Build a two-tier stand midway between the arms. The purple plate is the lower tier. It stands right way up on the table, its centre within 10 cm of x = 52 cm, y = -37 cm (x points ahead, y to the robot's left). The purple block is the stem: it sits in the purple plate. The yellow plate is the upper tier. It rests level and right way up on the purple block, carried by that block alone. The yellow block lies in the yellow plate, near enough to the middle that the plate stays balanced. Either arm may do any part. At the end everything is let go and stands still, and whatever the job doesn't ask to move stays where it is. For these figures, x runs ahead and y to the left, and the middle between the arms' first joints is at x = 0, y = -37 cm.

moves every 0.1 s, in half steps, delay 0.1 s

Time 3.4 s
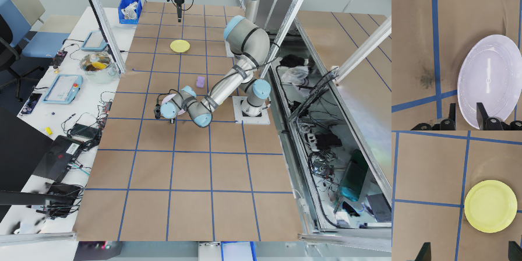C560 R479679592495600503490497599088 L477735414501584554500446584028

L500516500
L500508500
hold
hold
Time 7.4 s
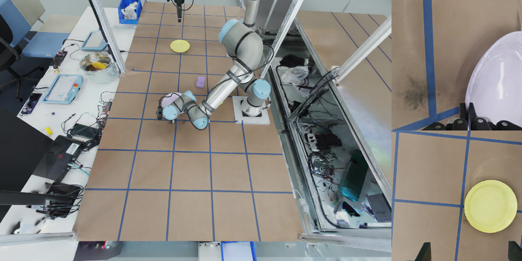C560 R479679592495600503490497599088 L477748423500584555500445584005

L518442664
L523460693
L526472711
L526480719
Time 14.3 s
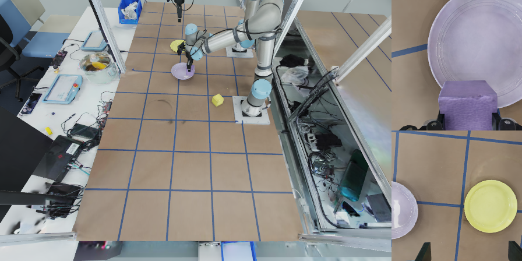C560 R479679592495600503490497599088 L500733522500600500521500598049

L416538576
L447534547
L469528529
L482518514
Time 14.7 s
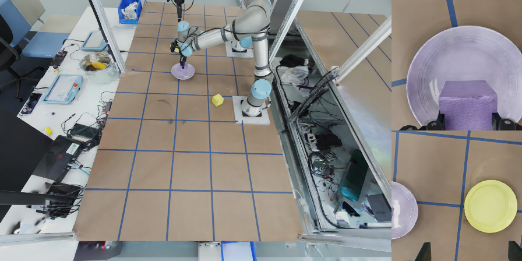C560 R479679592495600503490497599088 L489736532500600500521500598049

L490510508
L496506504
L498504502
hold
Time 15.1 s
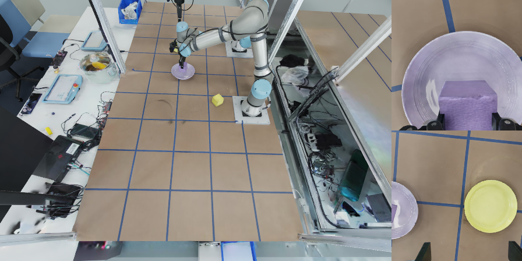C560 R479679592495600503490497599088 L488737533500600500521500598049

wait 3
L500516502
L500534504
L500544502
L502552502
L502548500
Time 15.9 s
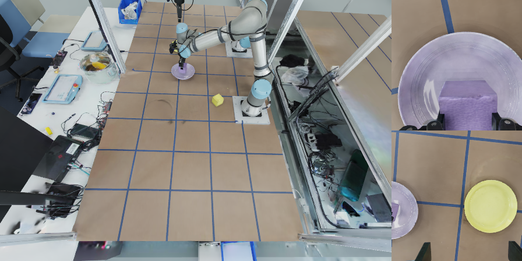C560 R479679592495600503490497599088 L487740534500600500521500598049

L502542500
L504530500500500500530
L504522500500500500530
L504514500500500500530
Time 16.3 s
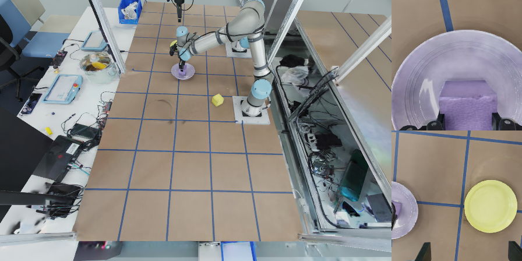C560 R479679592495600503490497599088 L487745534500600500521500598049

L504508500500500500530
L502506498500500500526
L502502498500500500510
hold
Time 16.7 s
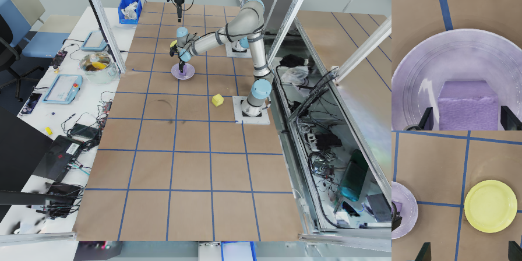C560 R479679592495600503490497599088 L487746534500600500521500598079

hold
hold
R500516518496500500460 L502476498
R499532536492502498460 L502452500
R498564570480502499460 L519416479500496500508
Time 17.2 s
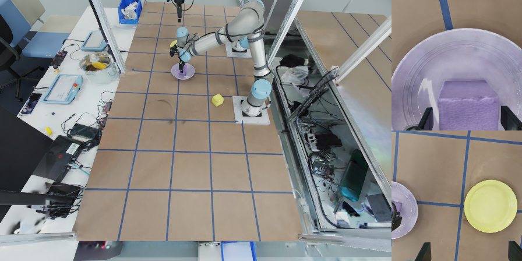C560 R479679593495600502490497599088 L488746534500600500521500598080

R499588598472504497490 L535386461500492500508
R497612626458504497460 L570390420500482500508
R498628646450506495463 L601404385500472500508
R498638658442506496475 L624432359500462500500
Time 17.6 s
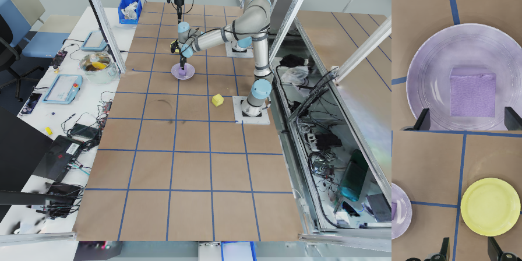C560 R479689603497600492491508599048 L491735529500600500518500598087

R498644664436508494475 L640454342500454500500
R499646666432508494487 L650472334500448500500
R499648668430510494500 L653482330500444500500
R499648666432510494500 L655488328500440500500
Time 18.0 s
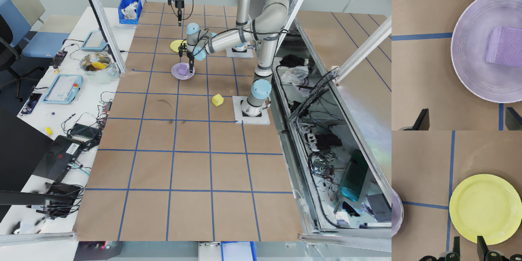C560 R478706622499594467494533594023 L507728511500600500501500600088

R499648666436510496500 L655490328500438500500
R498644648444508496500 L655492328500438500500
R498638632452506497500 L655494328500438500500
R498622584464504497500 L655496330500442500500
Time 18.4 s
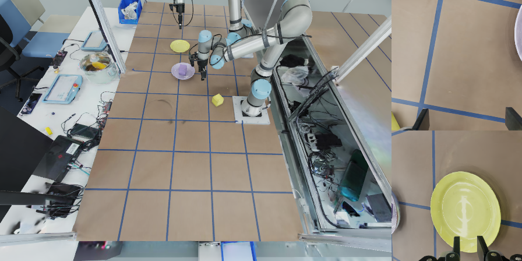C560 R478724642500582443499557582023 L525726490500600500476500597088

R499608542474504499500 L655498332500444500500
R500576516484502498500 L646504344500452500500
R500550502492502500500 L636510356500458500500
R500528500 L607524387500470500500
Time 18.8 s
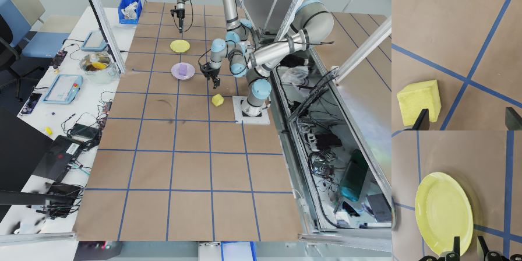C560 R478737649500574433500567574023 L544725469500600500454500589088

R502514498 L584536414500478500500
R500508500 L555534445500486500500
R500504500 L533526467500492500500
L518516484
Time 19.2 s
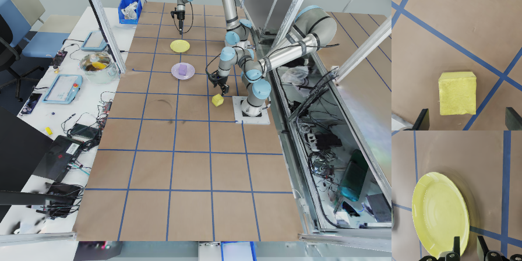C560 R478739649500574432500568574023 L554728458500600500445500583088

L508508492
L504504496
hold
hold
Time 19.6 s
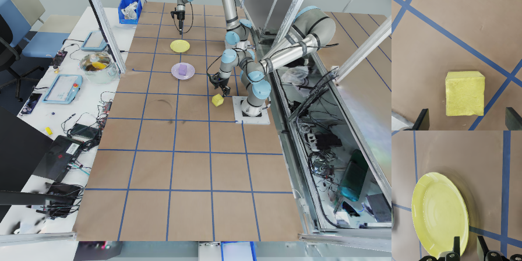C560 R478739649499574432500568574023 L556730456500600500444500583088

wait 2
R502514486
R501528472
R501542460
R501552450
R499552450
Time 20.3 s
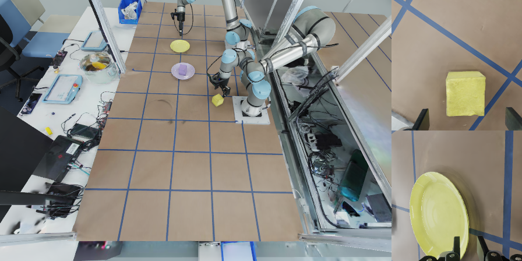C560 R478742647499574432500568574023 L556730456500600500443500582088

R499550452
R499542460
R499534466
R499524478500500500477
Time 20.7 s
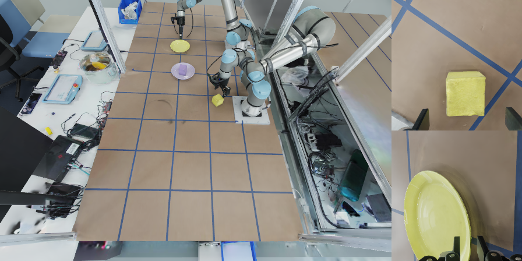C560 R478748641499574432500568574023 L556730456500600500443500583088

R500516486500500500477
R500510494500500500477
R500506498
R500504500500500500490
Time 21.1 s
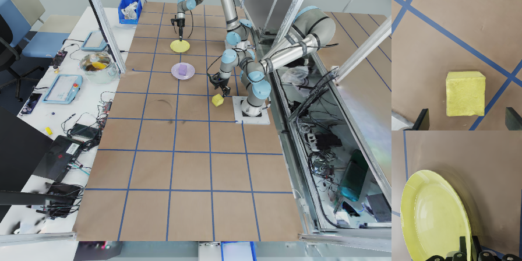C560 R478751639499574432501568574007 L556730456500600500443500583088

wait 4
R500478498
R500456498
R503426470
R506402440
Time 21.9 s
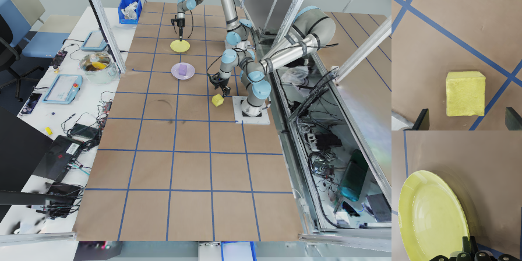C560 R478749639499573432501568573004 L556730456500600500443500583088

R511400390
R518408347
R521424317
R523436297
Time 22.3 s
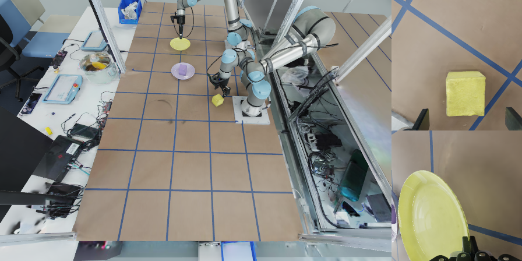C560 R479738628499574432501568574004 L556730456500600500443500582088

R524448287
R526454281
R526456279
R528458277
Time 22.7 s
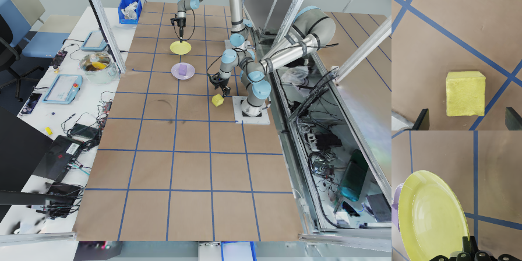C560 R482732603499574432501568574004 L556730456500600500443500582088

R528460279
R526464281
R525472297
R523480313
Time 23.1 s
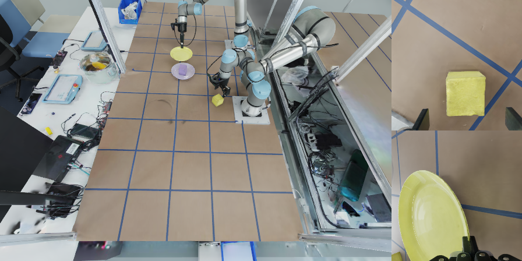C560 R485728577499574432501568574004 L556730456500600500443500582088

R518498353
R515516390
R510520430
R507518460
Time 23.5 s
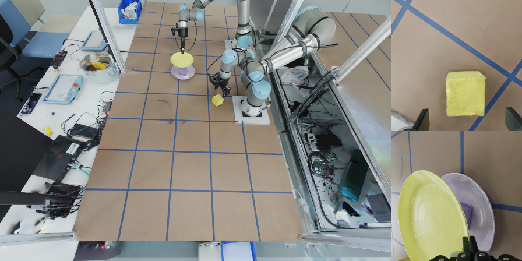C560 R487727558499574432501568574004 L556730456500600500443500582088

R503510478
R502504488
R502500494
hold
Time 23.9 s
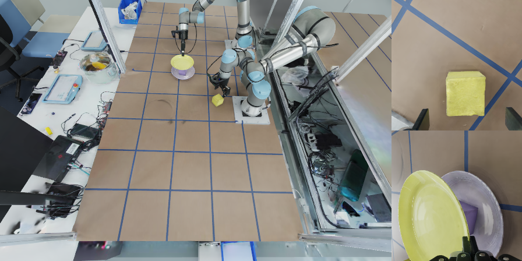C560 R487729555499574432501568574004 L556730456500600500443500582088

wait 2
R502512498
R502524496
R502534496
R502540496
R502538498
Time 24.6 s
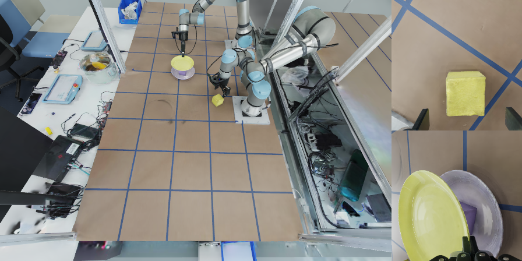C560 R488731554499574432501568574004 L556730456500600500443500582088

R502532498
R500524500500500500533
R500516502500500500533
R500510502500500500533
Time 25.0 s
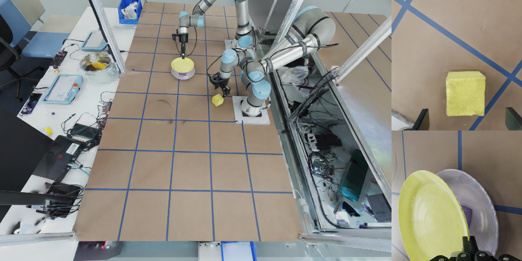C560 R488735554499574432500568574004 L556730456500600500443500582088

R500504502500500500533
R500502502500500500520
R500502500500500500506
hold
